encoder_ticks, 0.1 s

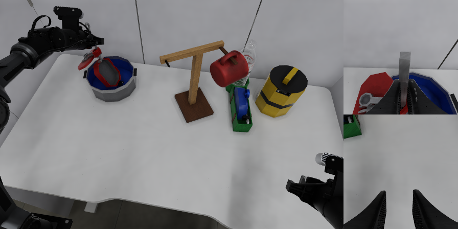R joints -11 44 -29 -3 43 4, 208 -339 204, 61 -10 -79, -15 -99 0, 25. L joints 2 114 -93 -9 21 8, 572 325 225, 79 -2 -62, 1 -100 5, 6. Camera 20 -46 716, 52 9 -85, 17 -98 0
1924,2546,1715,2011,2532,2090,25,2067,3340,995,1946,2283,2136,6

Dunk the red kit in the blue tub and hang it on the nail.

1924,2546,1715,2011,2532,2090,26,2068,3328,931,1967,2359,2113,0
